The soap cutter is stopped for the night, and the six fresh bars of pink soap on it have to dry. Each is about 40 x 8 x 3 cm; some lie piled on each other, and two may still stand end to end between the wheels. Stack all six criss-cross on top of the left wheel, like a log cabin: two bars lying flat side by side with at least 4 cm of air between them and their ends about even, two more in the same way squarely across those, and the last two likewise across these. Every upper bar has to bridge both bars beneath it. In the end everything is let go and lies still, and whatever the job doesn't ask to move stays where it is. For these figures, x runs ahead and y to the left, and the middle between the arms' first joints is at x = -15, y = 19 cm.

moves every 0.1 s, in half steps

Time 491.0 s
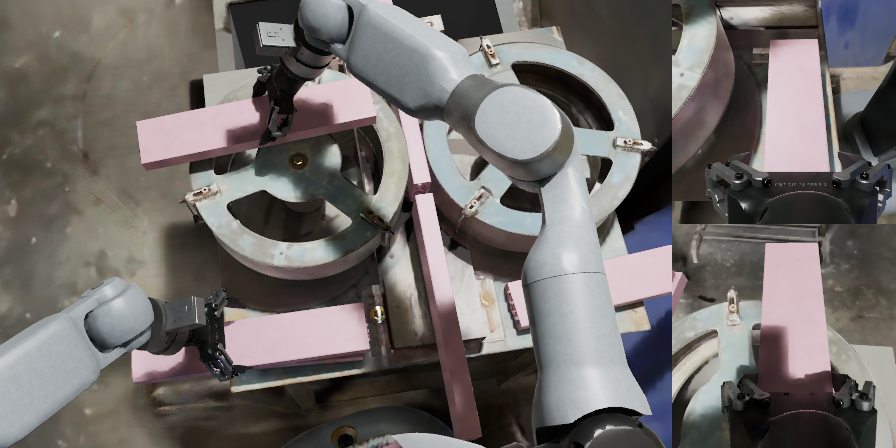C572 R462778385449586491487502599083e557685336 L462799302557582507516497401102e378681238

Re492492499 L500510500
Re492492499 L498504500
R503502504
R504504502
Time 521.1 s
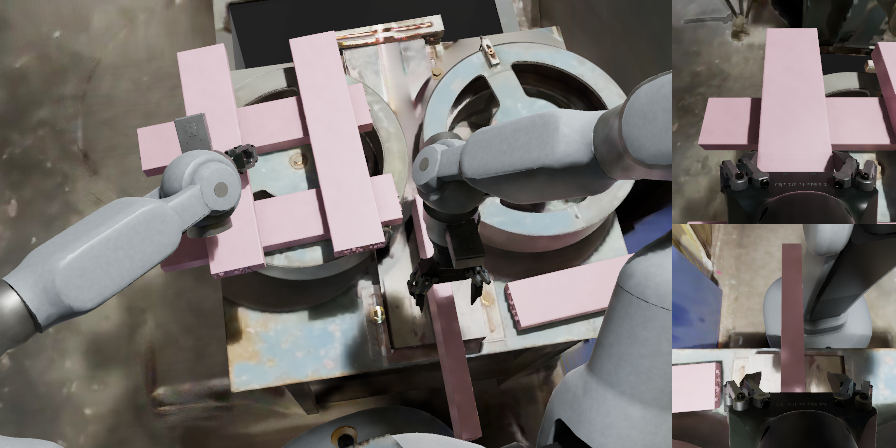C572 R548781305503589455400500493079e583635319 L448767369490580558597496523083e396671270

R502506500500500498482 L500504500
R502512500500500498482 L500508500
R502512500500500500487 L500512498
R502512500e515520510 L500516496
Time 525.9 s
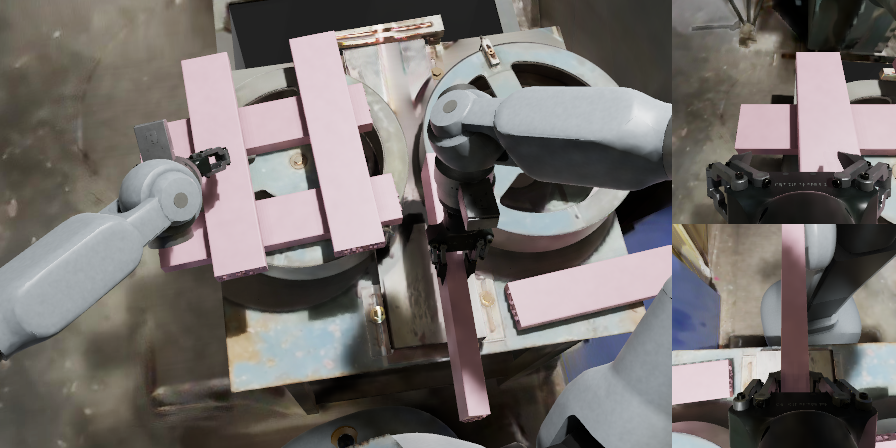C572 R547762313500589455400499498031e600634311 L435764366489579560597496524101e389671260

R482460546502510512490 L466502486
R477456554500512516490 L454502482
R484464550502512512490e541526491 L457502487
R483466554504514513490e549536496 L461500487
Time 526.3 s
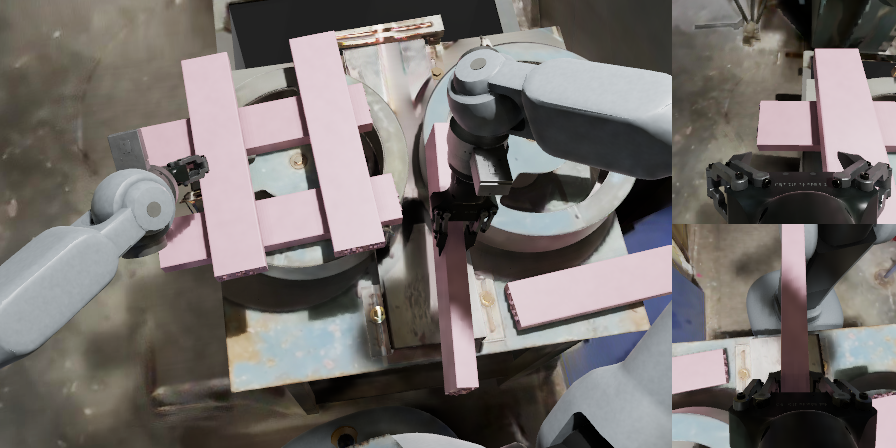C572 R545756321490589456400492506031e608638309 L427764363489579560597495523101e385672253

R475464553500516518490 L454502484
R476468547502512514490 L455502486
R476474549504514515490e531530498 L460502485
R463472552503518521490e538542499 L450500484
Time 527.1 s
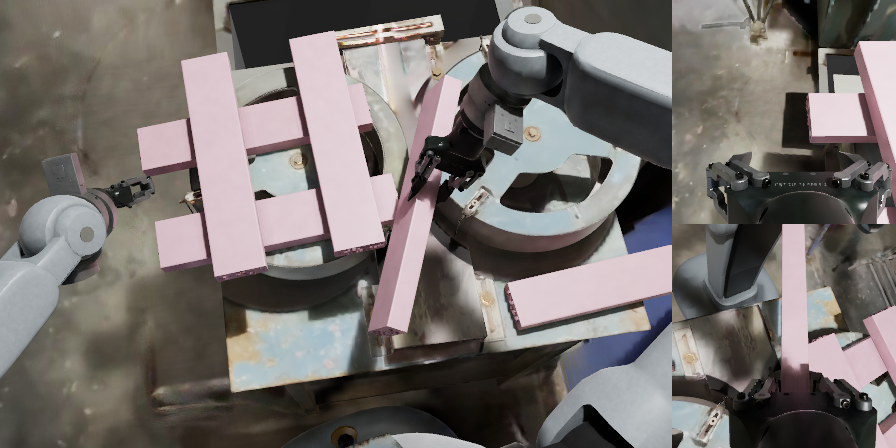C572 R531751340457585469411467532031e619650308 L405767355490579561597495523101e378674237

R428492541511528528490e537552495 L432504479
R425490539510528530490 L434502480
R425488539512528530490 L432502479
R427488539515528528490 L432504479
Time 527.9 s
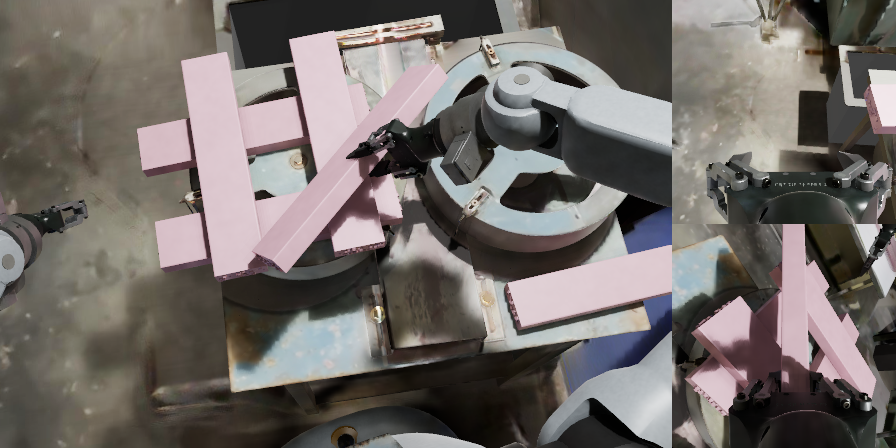C572 R504755357427568509446434553031e626662308 L380770346490579561597495523101e375676222

R427484537519526523490 L454516484e499490490
R425482537521524523490 L460518485e500488496
R425482537523524523490 L471518492
R425484537524524521490 L480518498
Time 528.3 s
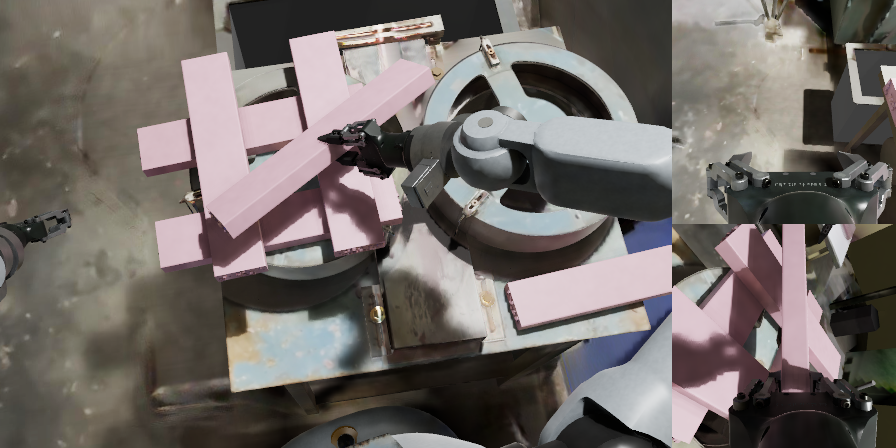C572 R491756366424555533466421552031e621665313 L373773344489579561597495523101e375675221

R425482537524524519490 L488514497
R423480537526524519490 L494506497
R423478537528524518490 Le503484508
R423480537528522516490 Le503480510
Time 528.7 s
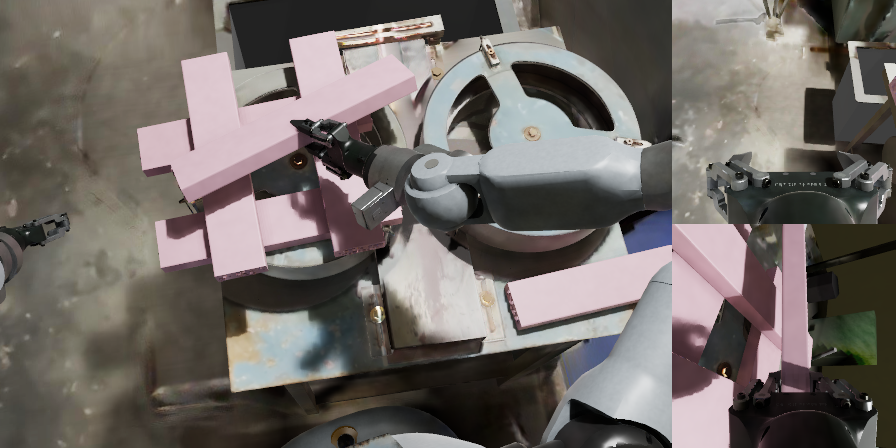C572 R479757375428541556482411543031e609671323 L372775343489579560597495523101e375674221

R423478539528522516490 L500496504
R426474543528524516490e397544550 L500496504
R448472528521514511490e424512531
R453478522519510508490
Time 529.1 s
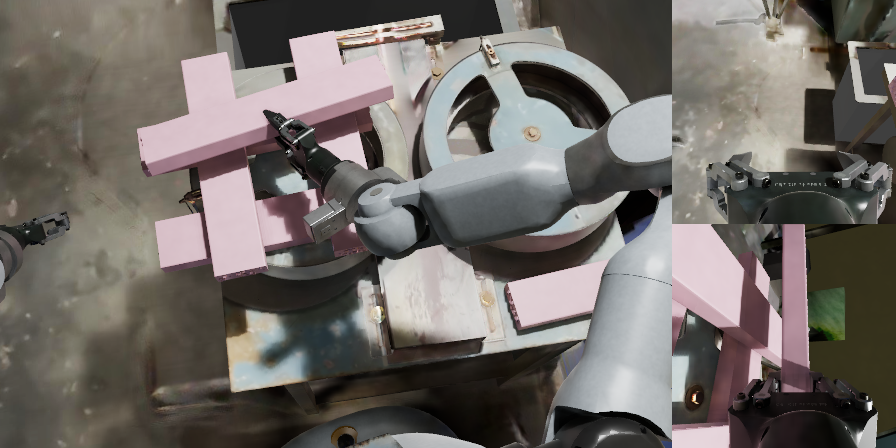C572 R469758381435529570493406533031e592678332 L372775344489579560597496523101e375673222

R460486529521514509490 Le505478511
R462484528519510506490e409482519 Le505478511
R468486518516504504490
R475480523515504508490
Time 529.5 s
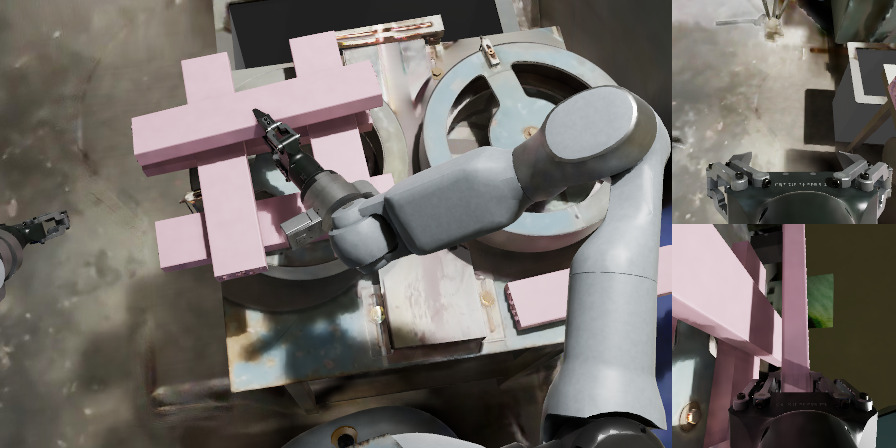C572 R464761384440523576496404526031e577678335 L372774344489579561597496523101e376671223

R479484522513506508490
R484486514509504505490e453488504
R483480510509500505490e458476501 Le505478511
R484474512509500505490 Le506476513
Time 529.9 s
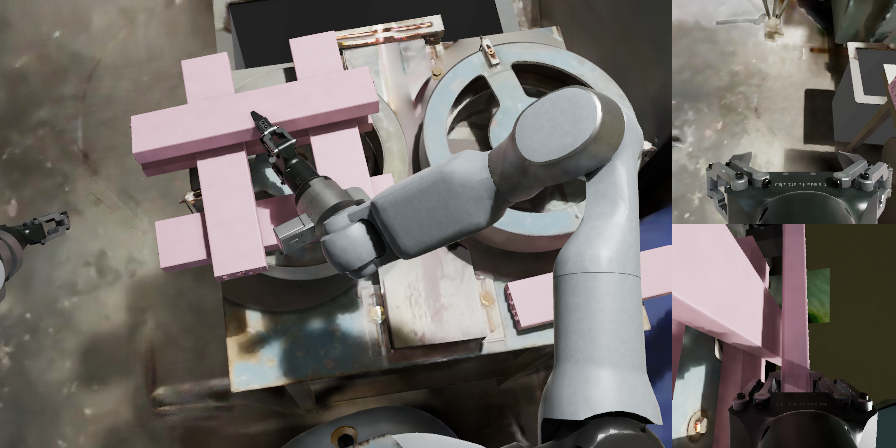C572 R463765385442522578497403525031e570678336 L372775344489579561597495523101e376669224

R488476515509500505490
R490480515509500505490e466480500
R491484511507500505490e458472499
R489476511508498503490
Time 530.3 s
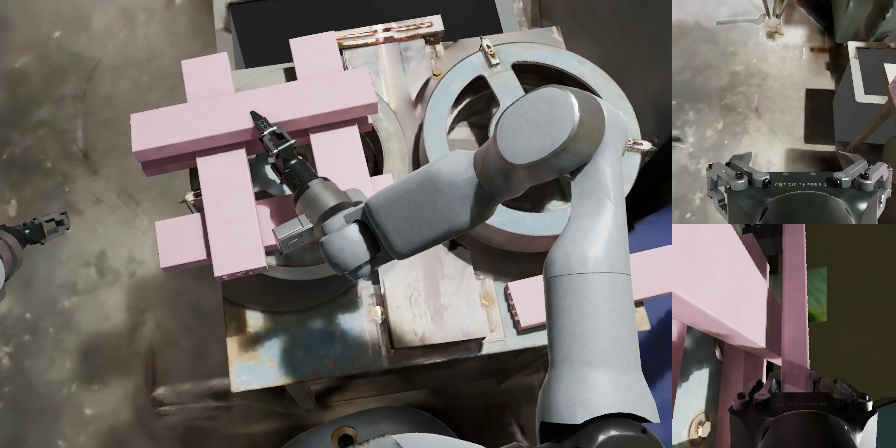C572 R462766386442520579499403524031e565676336 L372775344489579560597496523101e376668224

R491476509508498503490 Le503486508
R493476509508500503490 Le503488508
R493476509506500503490
R493476509505500505490
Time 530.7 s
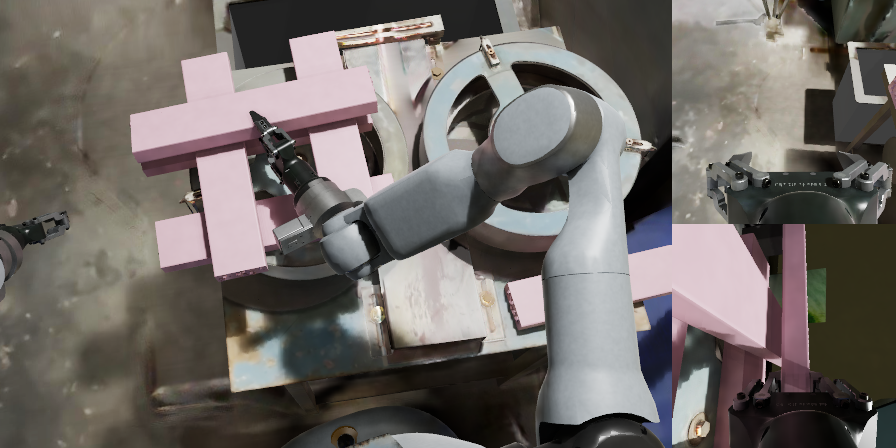C572 R462766386442520579498403523031e564675336 L372775344489579561597496523101e377667225

R493476509505500505490
R493478509506500503490
R493482507
R494484503
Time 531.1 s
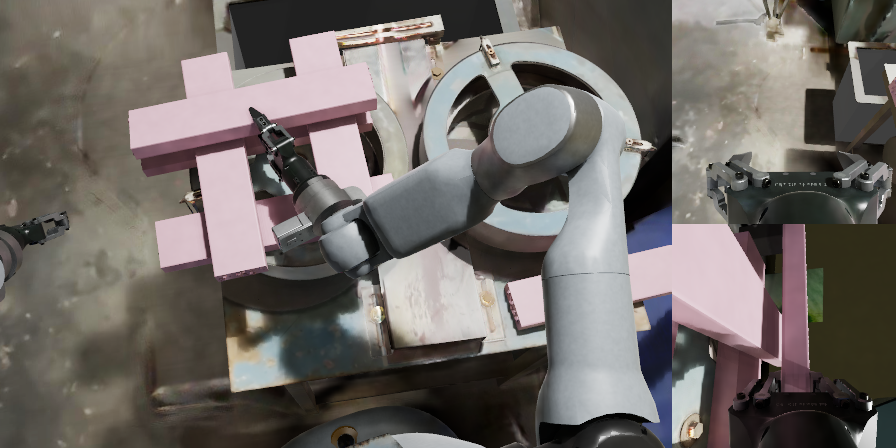C572 R462764387442518579499402522031e564675336 L372775344489579561597496523101e377667225

R496488501
R498494500
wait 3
R498506500
R500512500
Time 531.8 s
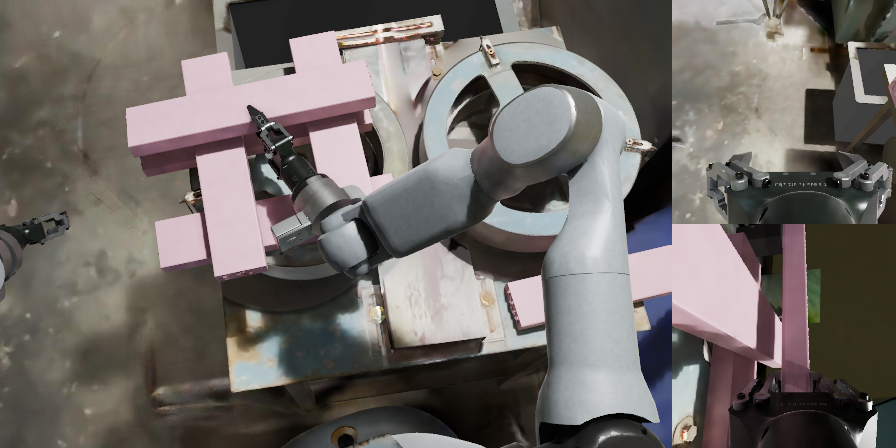C572 R461763387441517579500402520031e564675336 L372775344489579561597496523101e377667225

R500512500e474490499
R502516498e470486496
R502516500
R503510504
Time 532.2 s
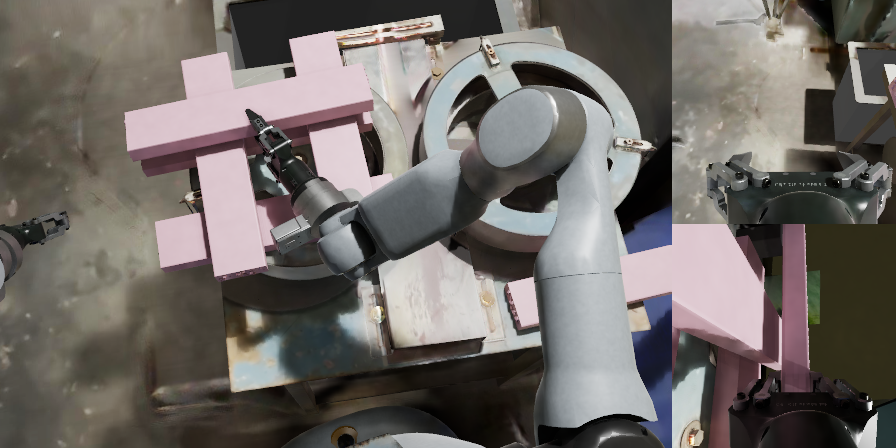C572 R461765387441517579500402520031e560674335 L372775344489579561597496523101e377667225

R505516505
R506520501e480500498
R506520501e478496497
R504518500
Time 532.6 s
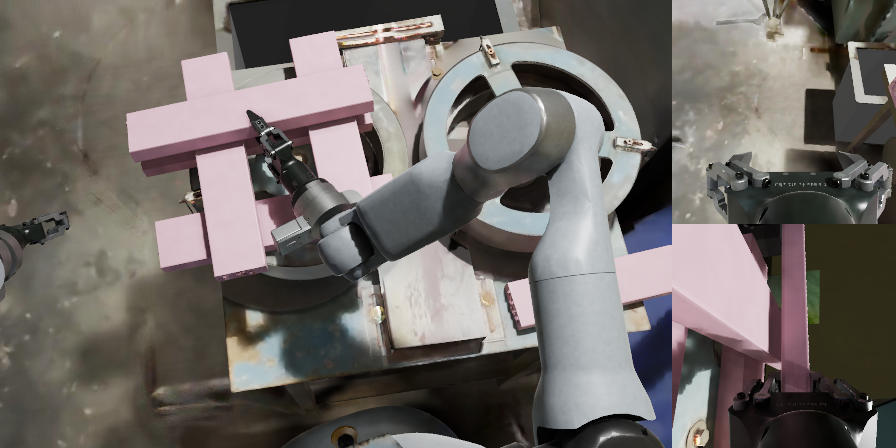C572 R461767387441516579500402520031e557674335 L372775344489579561597496523101e377667225

R506520501
R506520501
R508520499
R500500500500500500490
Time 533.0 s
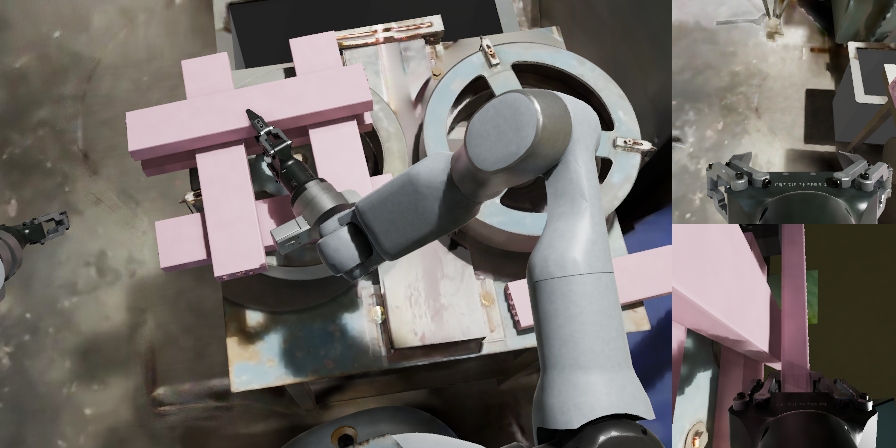C572 R460767387441515579500402519031e557674335 L372775344489579561597496523101e377667225

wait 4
R502502502500500500540
R502502502500500500540
R502504500500500500540
R504516497496502498521
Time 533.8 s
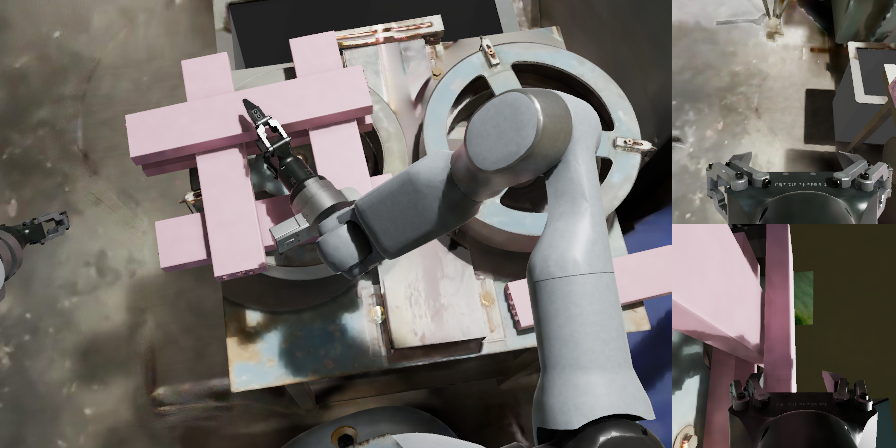C572 R460765388441513579501402517072e557674335 L372775344489579561597496523101e377667225

R505518495496500498507
R505514495
R506514497
R504512497
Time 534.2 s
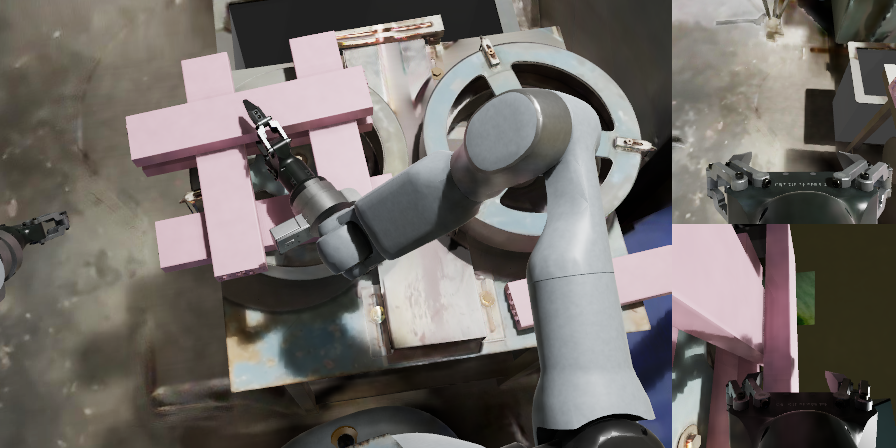C572 R460766388440514579501402518075e557674335 L372775344489579561597496523101e377667225

R502508498
R506504483
R510498467
R510490449
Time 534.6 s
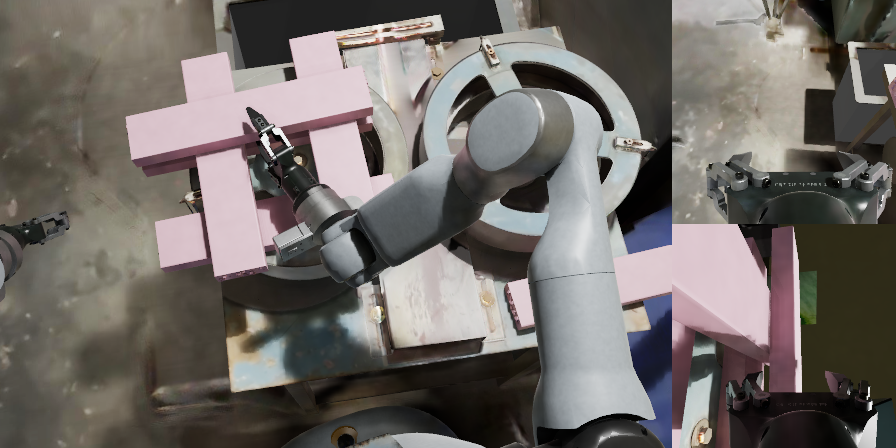C572 R462766383441515579500402518075e557674335 L372775344489579561597496523101e377667225

R509484441
R507466444e499472496
R506450454e497454492
R504430470
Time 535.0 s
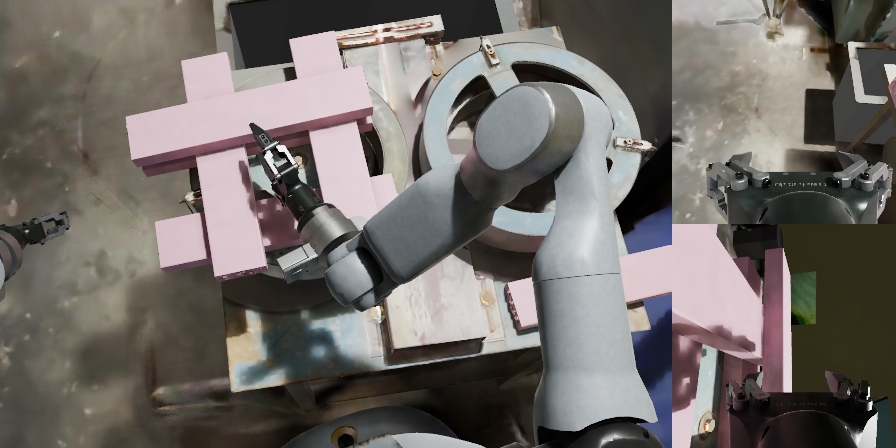C572 R464759374441515579500402519076e559668334 L372775344489579561597496523101e377667225

R508424481498500500500
R528434487492500499500e527410477
R544448485488498499500e530404469
R563478484486498496500
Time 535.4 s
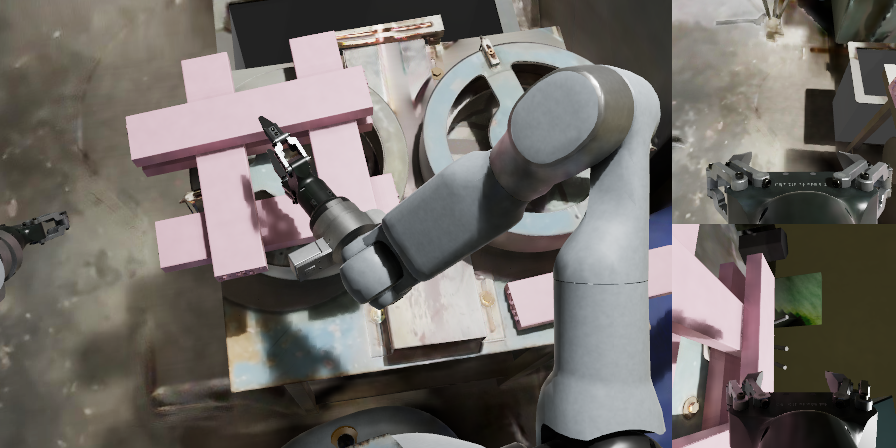C572 R470748371441521578499403525076e564653330 L372775344489579561597496523101e377667225

R571498483486500498500
R567508482486500498500e531454478
R565510482486500496500e526448473
R569508482487500494500
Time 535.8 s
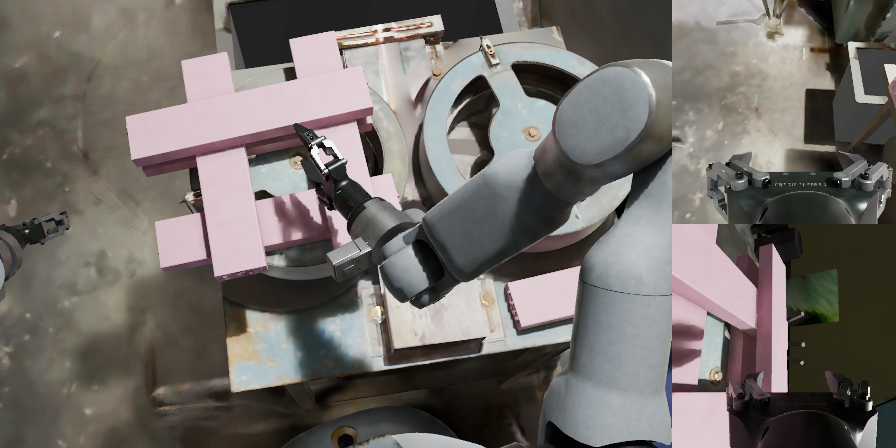C572 R483750366441530575497406535076e573643325 L372775344489579561597496523101e377667225

R569512482484500496500
R569510482484500498500
R571510483484500498500
R571510483484502498500e551464464
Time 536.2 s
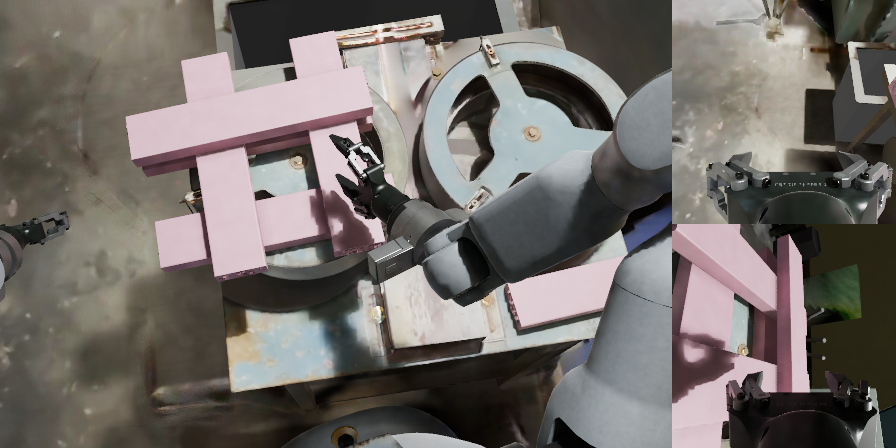C572 R497753362441540571496411546076e584636319 L372775344489579561597496523101e377667225

R571510483484502496500
R571510483484500496500
R570510485486500498500
R572510487484500498500
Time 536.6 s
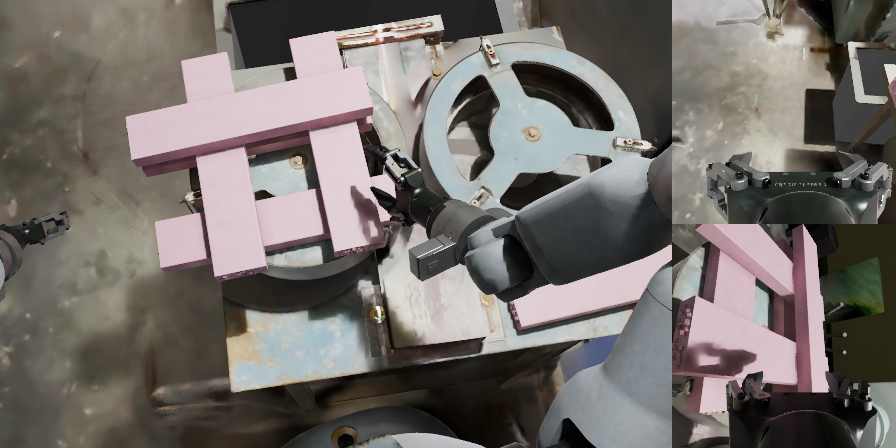C572 R511756357442549565493418556076e593630311 L372775344489579561597496523101e377667225

R572512485482502496500
R570506489486502496500e553478448
R568508484486500498500e551482450
R572510485484502498500
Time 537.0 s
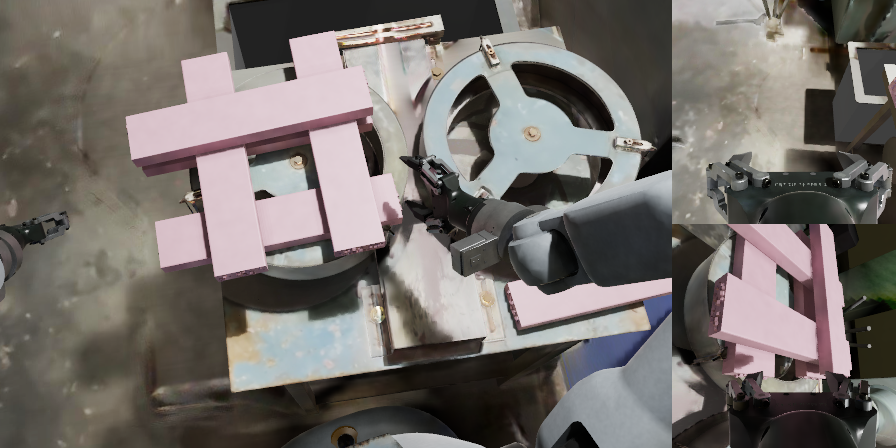C572 R525759353443558558492425566076e602625301 L372775344489579561597496523101e377667225

R572510487484502496500
R572508489486500496500
R574510489484500496500
R574510491484502496500e523486461
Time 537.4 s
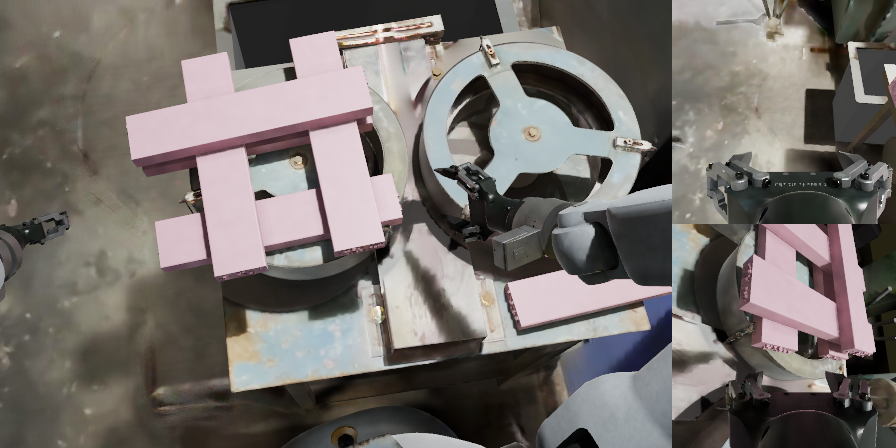C572 R538762348444566550490435575076e605621293 L372775344489579561597496523101e377667225

R571508493486502496500e521488462
R572508491486502498500
R572510489486502496500
R574512489484500496500
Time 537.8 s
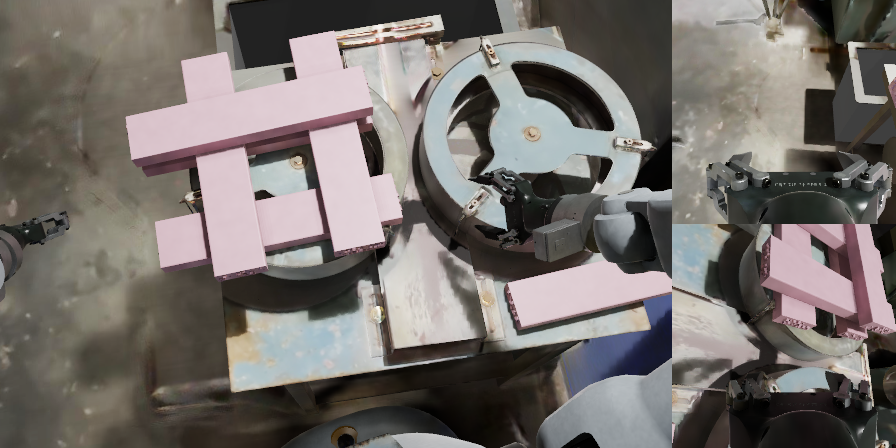C572 R552764344445572542489444582076e608619287 L372775344489579561597496523101e377667225

R574512487484500496500
R575510493487502494500
R572510489485500494500
R574510489484500496500e518504488
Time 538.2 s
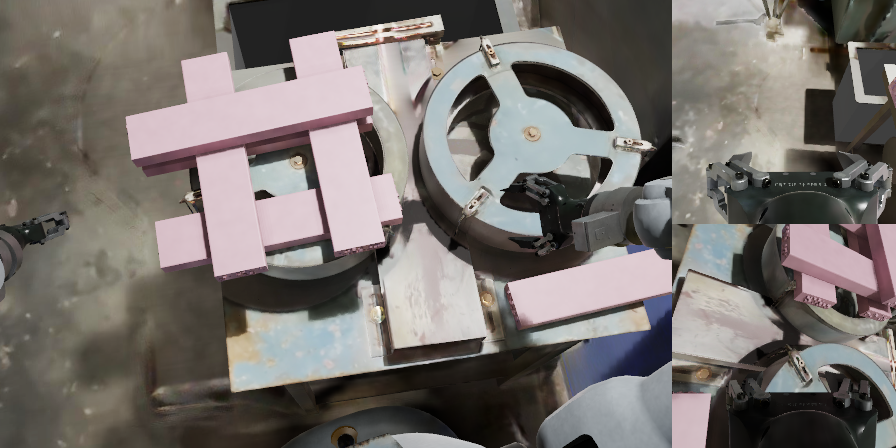C572 R566767340447578532487455588076e608618286 L372775344489579561597496523101e377667225

R574512491486500496500e528510485
R572510491486500496500
R574510489484500496500
R574512489484502496500e532516488
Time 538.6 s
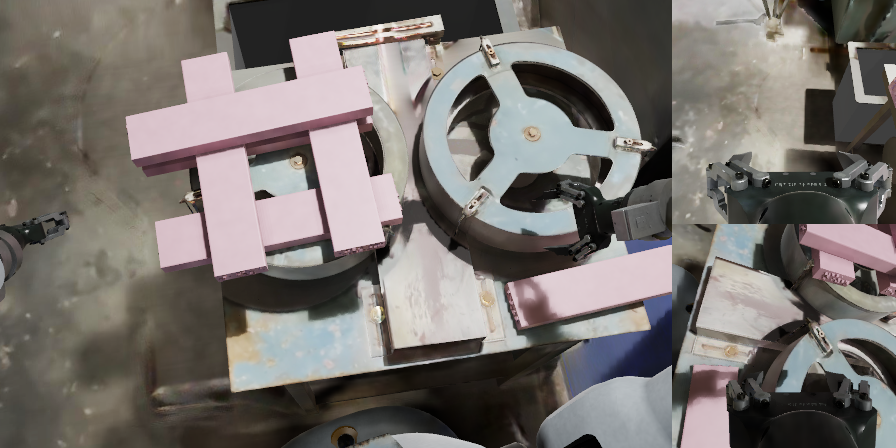C572 R580769336449583522486466593076e611620285 L372775344489579561597496523101e377667225

R574514487484502496500e545524481
R570510491486502498500
R569510493486500496500
R574514489486500496500e540528487
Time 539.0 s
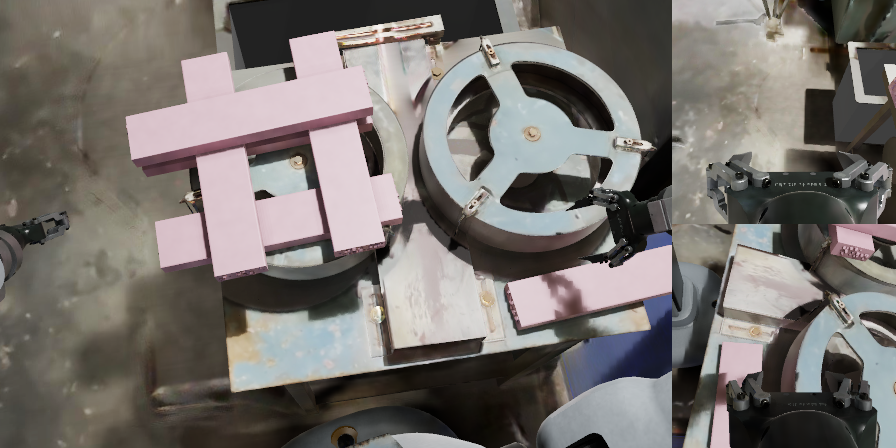C572 R593771332450586512485478596076e617624284 L372775344489579561597496523101e377667225

R576514485484500496500e553536478
R572510491488502499500
R569508493488502497500
R574514487484500496500e542538487
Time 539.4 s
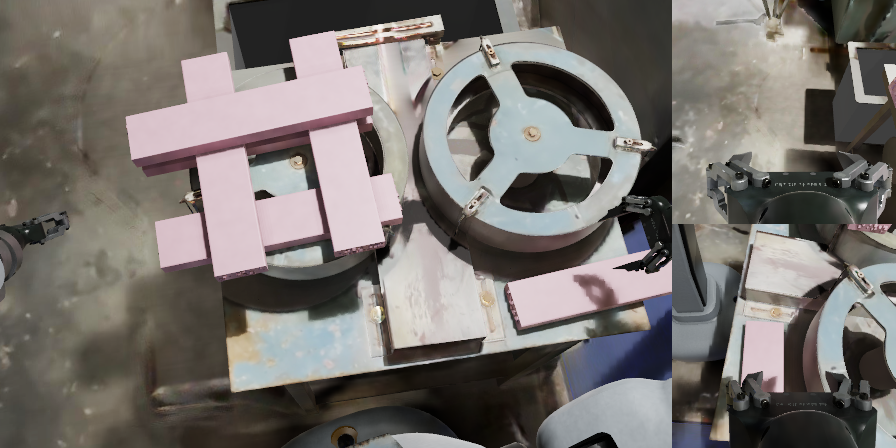C572 R608773327452588502484489598076e625630282 L372775344489579561597496523101e377667225

R572516487484500496500e553546478
R563524496490502499500
R563532494490502497500
R547530492492500497500e540550487
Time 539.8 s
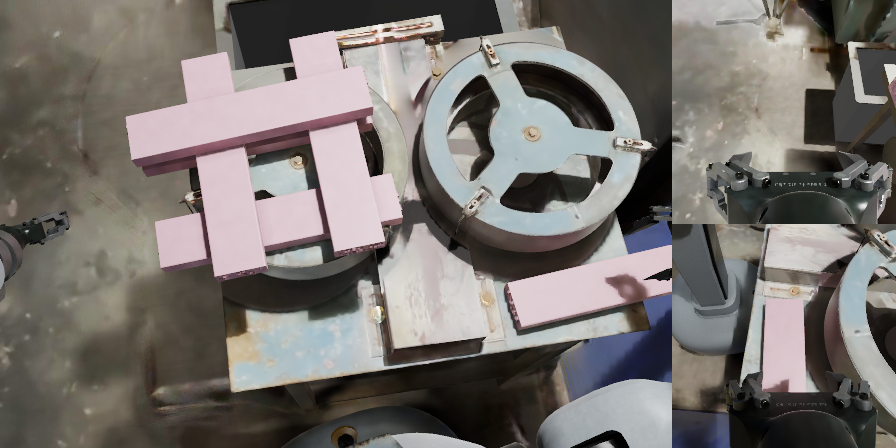C572 R620779324454589494484499599076e633639281 L372775344489579561597496523101e377667225

R531542496494500499500e549562478
R520556502
R516552500498502500500
R510550501
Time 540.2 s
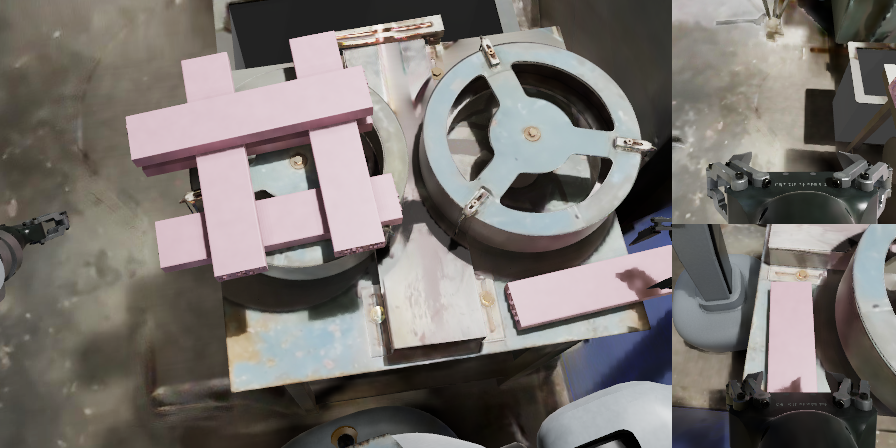C572 R624788323454589492485501599076e640651279 L372775344489579561597496523101e377667225

R506550503e530558488
R502550500e530558484
R499538506
R501520506
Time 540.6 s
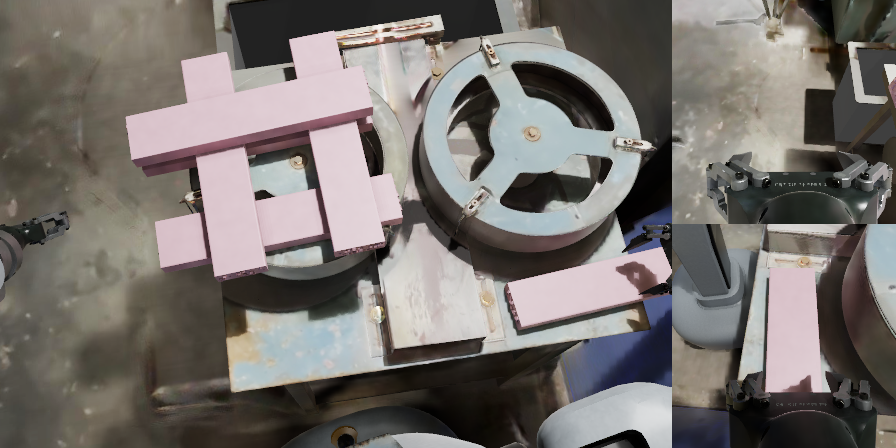C572 R624797322454589491485502599076e644660278 L372775344489579561597496523101e377667225

R501516504
R504518502
R502520502e511528491
R501516504e511526489
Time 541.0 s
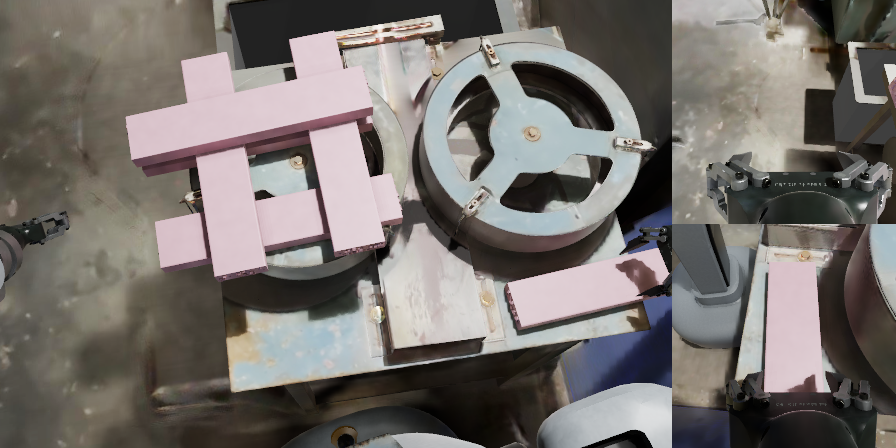C572 R625801322454589492485502599076e645663277 L372775344489579561597496523101e377667225

R501514504
R504514502
R504516500
R502510502
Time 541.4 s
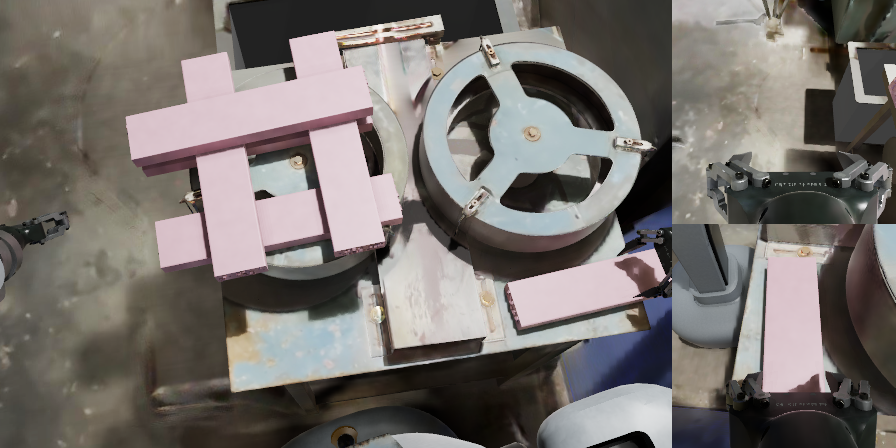C572 R625803322454589492485502599076e646667276 L372775344489579561597496523101e377667225

R502504502
hold
hold
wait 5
R500500500500500500526
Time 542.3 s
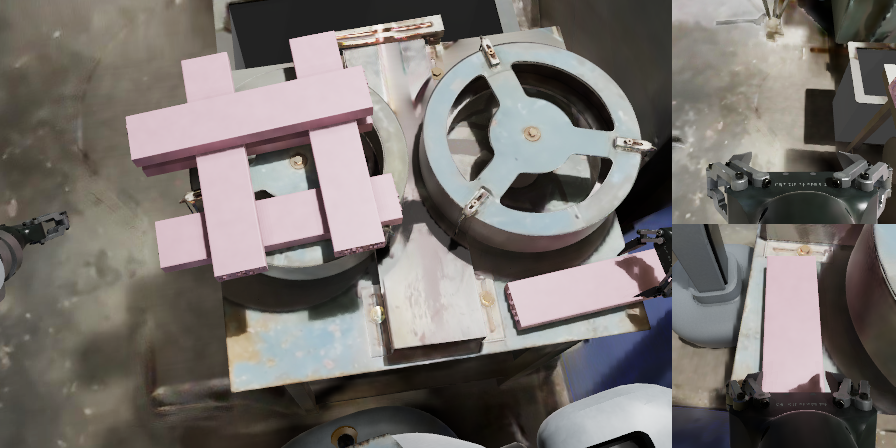C572 R625804323454589492485501599079e647667276 L372775344489579561597496523101e377667225

R500500500500500500526
R500500500500500500519
R500500500500500500505
hold
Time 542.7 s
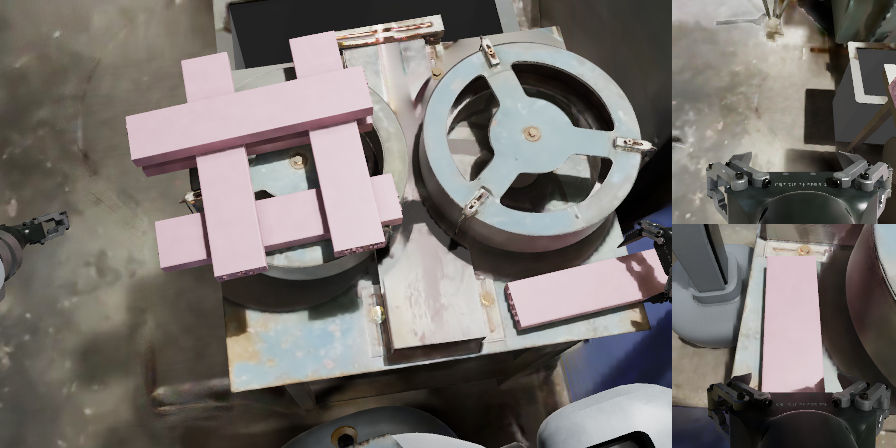C572 R625804323454589492485501599101e647668276 L372775344489579561597496523101e377667225

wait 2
R500514500
R500526500
R498530500
R500516500
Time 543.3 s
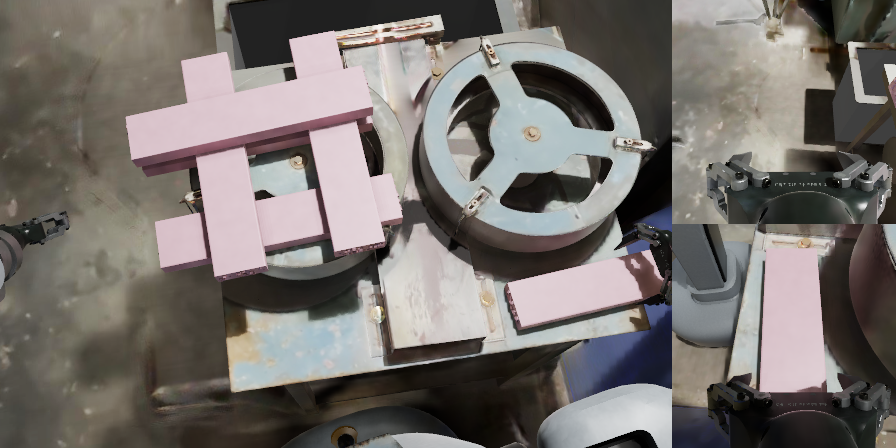C572 R625808323454589492485501599101e647671276 L372775344489579561597496523101e377667225

R500512500
R502514500
R500516500
R500514498
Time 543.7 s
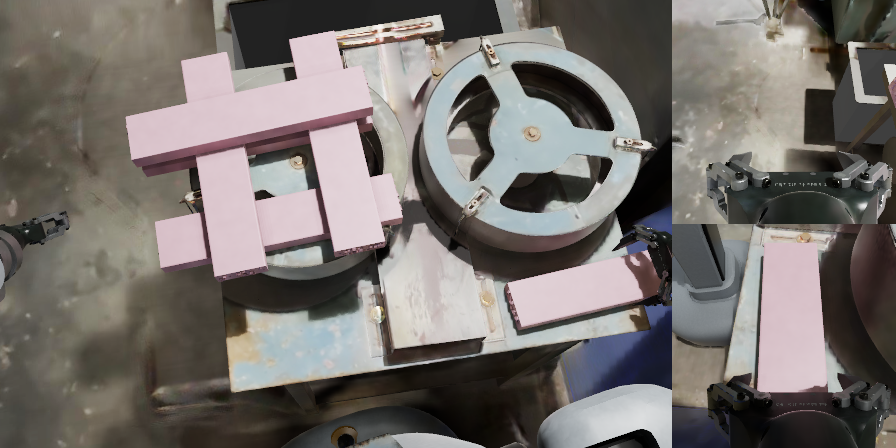C572 R625811323454589492485501599101e648674276 L372775344489579561597496523101e377667225

R500514498
R500514498
R500508500
hold
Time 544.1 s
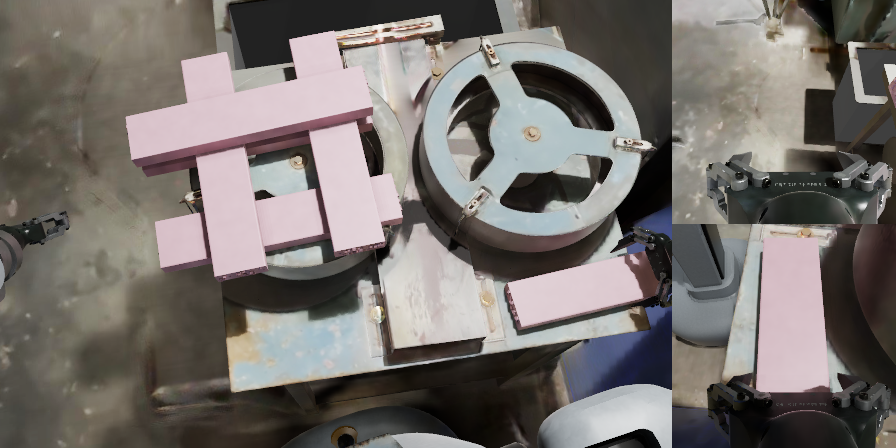C572 R625813323454589492485501599101e648676276 L372775344489579561597496523101e377667225

hold
hold
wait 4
R500500500500498500460
R500500500502498500460
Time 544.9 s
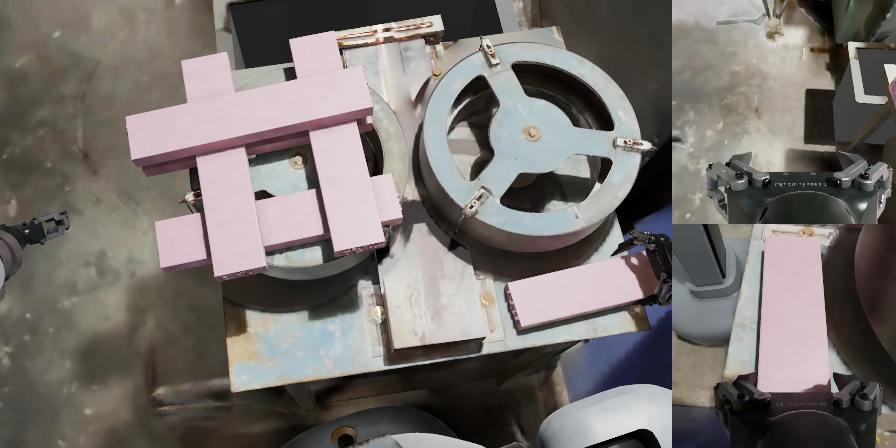C572 R626813323455589491484502599088e648676276 L372775344489579561597496523101e377667225

R498498502502500500460
R498498502500500500460
R498476502500500500460
R496452503502500502460
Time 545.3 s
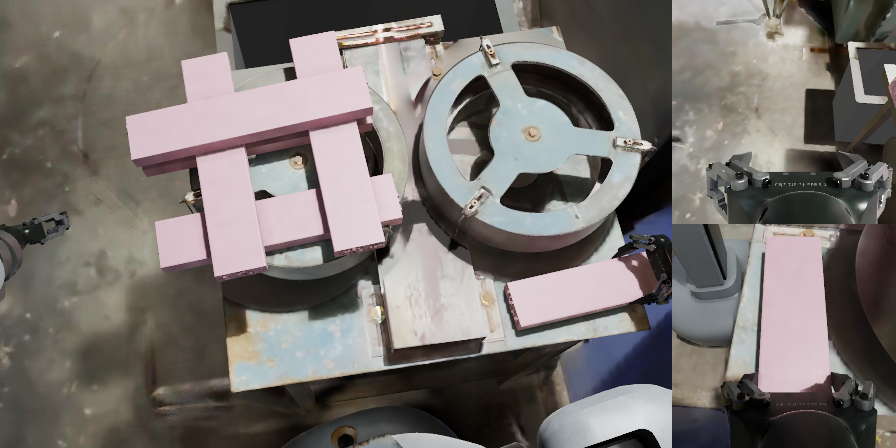C572 R625811322454589491485502599083e648673276 L372775344489579561597496523101e377667225

R497422506
R499406508
R497394508
R497390508
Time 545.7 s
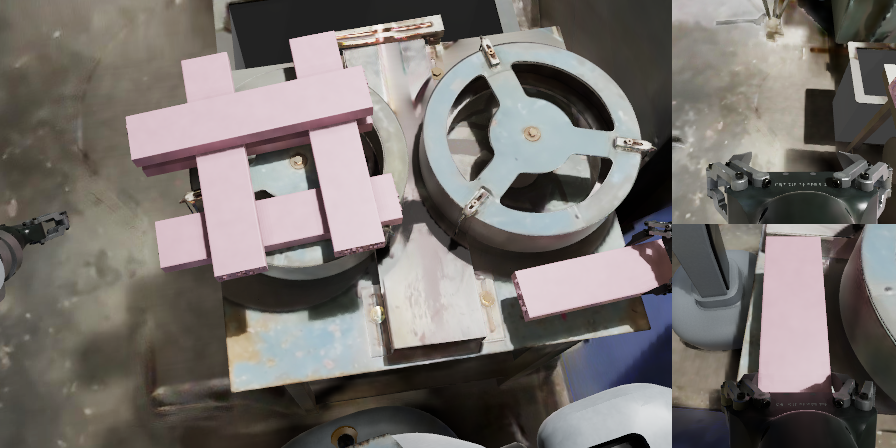C572 R625793323454588492485501599083e644658276 L372775344489579561597496523101e377667225

R497388506e479424473
R497388506e482434464
R493392509
R491394511
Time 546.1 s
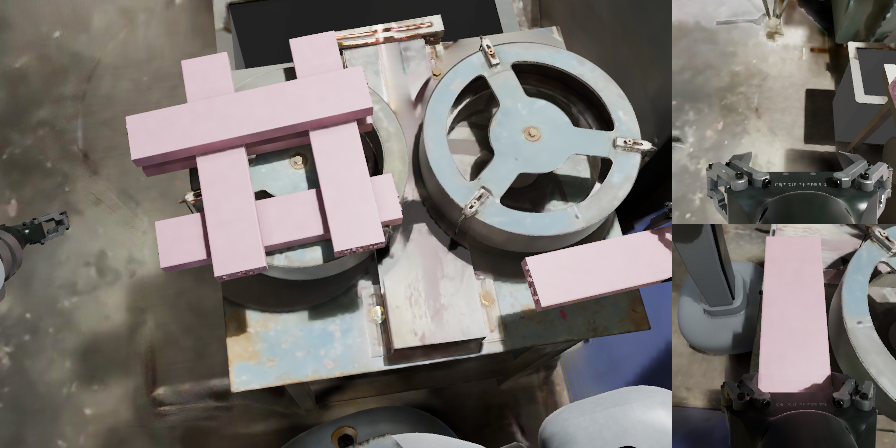C572 R624772323454588492485502599083e640645270 L372775344489579561597496523101e377667225

R477412509
R458428513e495476463
R436454514e504496468
R423472517
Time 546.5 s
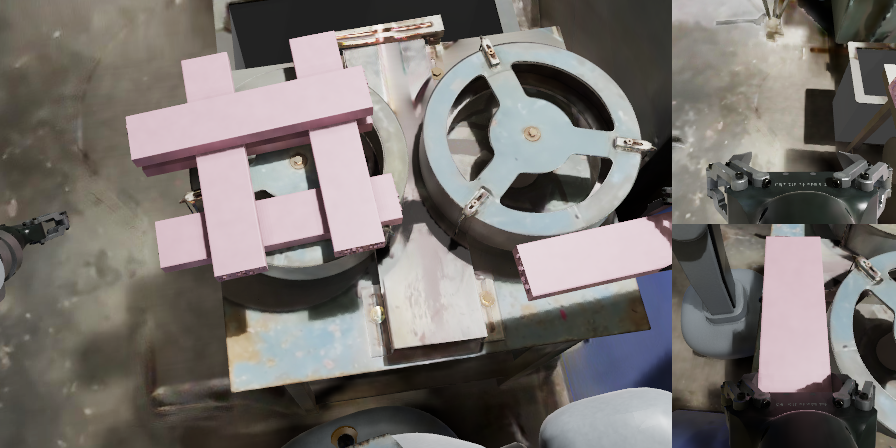C572 R615761324455589492485502599083e638639265 L372775344489579561597496523101e377667225

R436484512
R436488510
R432494512
R426494513
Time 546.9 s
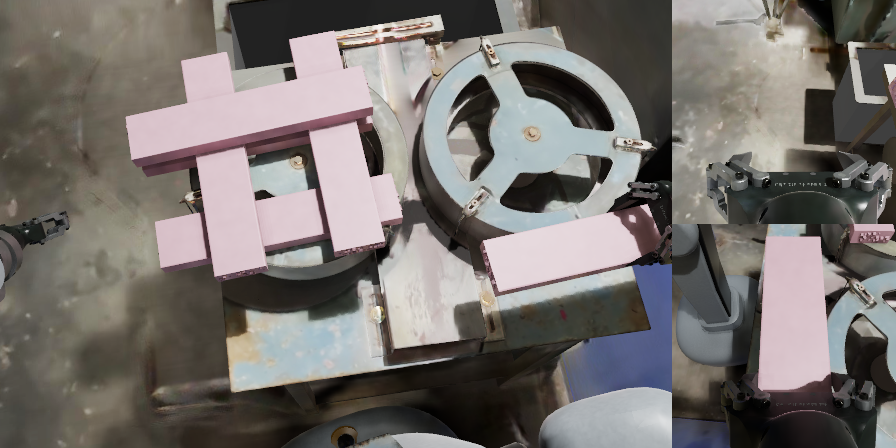C572 R603760326455589492485501599083e638639266 L372775344489579561597496523101e377667225

R424494511
R422494510
R422494510
R424496511
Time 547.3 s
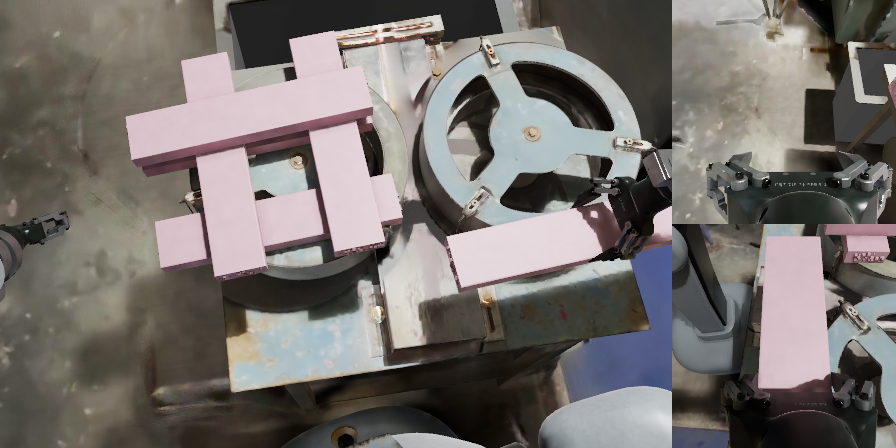C572 R589760328455589492485501599083e638640269 L372775344489579561597496523101e377667225

R422496510500500500490
R422494510
R422494510e507522523
R420496510e507526525
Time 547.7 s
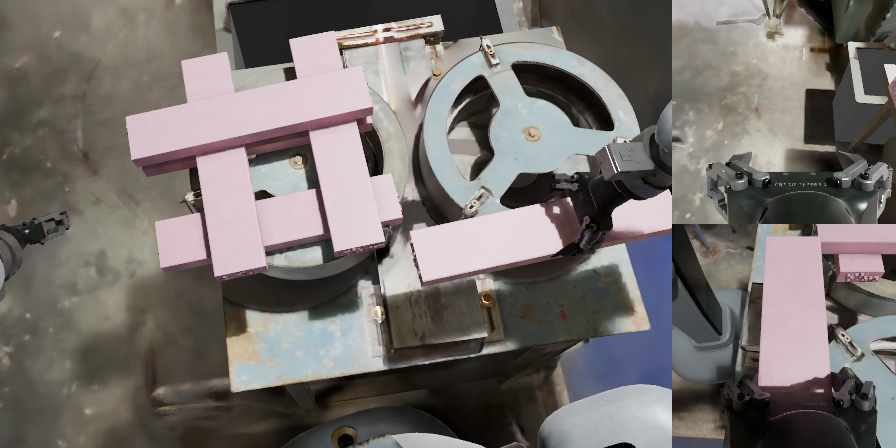C572 R575761330456589492486502599083e638643274 L372775344489579561597496523101e377667225

R422496508
R422494508
R422494510
R424494511
